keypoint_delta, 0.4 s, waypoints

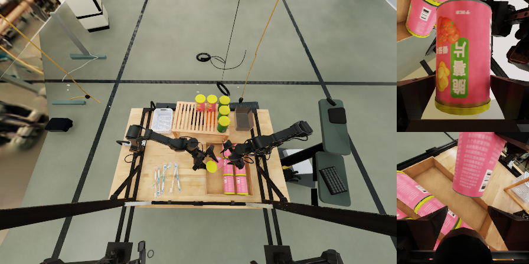R 164 864 198, -66 74 -14, -54 -33 77, 79. L 78 807 141, 79 22 -57, 56 -64 53, 69. Camera 1014, -1 91 41, 100 1 0

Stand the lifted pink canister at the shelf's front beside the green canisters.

R482501542603536525536547469 L464481513510506558545473534
